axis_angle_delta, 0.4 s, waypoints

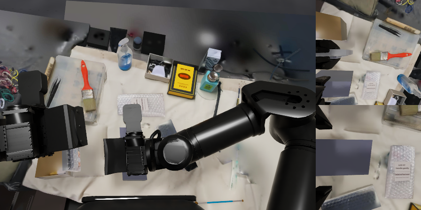R 257 -16 89, 13 0 -99, 7 -100 1, 105. L 297 158 208, 24 -14 -96, 11 -98 17, 13. Camera 150 6 846, 33 -14 -93, -4 -99 13

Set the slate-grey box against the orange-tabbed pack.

right position: 2.6 -2.6 6.9; rotation: 0.05 -0.09 0.99 8.8; gripper: 10.4
left position: 0.0 0.0 0.0; gripper: 0.0
